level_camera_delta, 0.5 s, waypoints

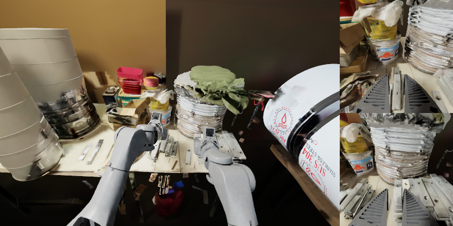R 171 514 547, 6 49 87, 100 0 -8, 38. L -41 514 623, 11 58 80, 99 -1 -13, 40. Base. Camera 670, 1 53 84, 100 -1 0

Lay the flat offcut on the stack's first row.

done
